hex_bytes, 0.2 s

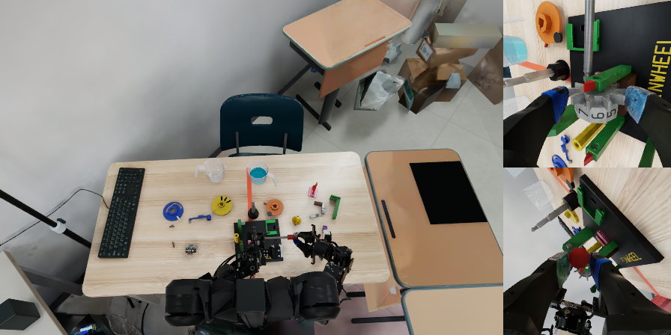R 148 1150 350, -73 46 50, 5 77 -63, 18. L 15 1151 333, 21 78 59, 6 59 -81, 56. Camera 1242, -1 87 50, 100 2 0

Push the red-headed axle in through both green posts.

7FB7FF8078357F27E9F4C8008008008008008008A4
